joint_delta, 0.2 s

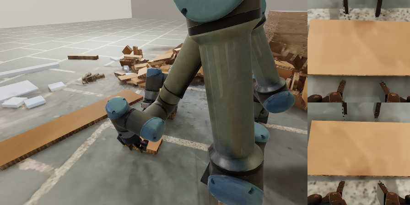R joints 116 -57 110 -146 -70 102, 423 199 33, -9 33 -94, 96 27 0, 50. L joints 95 -73 140 -161 -110 -100, 384 338 35, 8 -33 -94, -96 -26 1, 51. Camera 4 728 604, 50 -70 -51, -81 -58 0

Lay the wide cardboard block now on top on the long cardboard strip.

R474423503582502473501 L524394472639499525499
